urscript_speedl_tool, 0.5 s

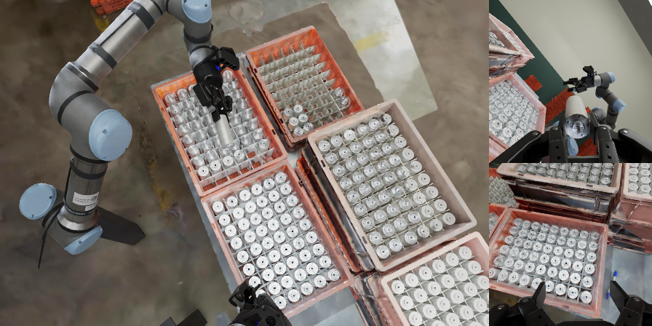R 60 845 -66, 39 85 34, 63 2 -77, 88. L -63 833 389, 27 -10 -96, -60 -79 -9, 35. Camera 1265, 0 95 30, 100 0 0

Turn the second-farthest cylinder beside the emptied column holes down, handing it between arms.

speedl(in_tool([0.000, 0.000, 0.000, 0.00, 0.00, 0.00]), a=5) # right
rq_move(0) # right
speedl(in_tool([0.000, -0.001, 0.001, 0.00, 0.01, 0.01]), a=5) # left
rq_move(255) # left
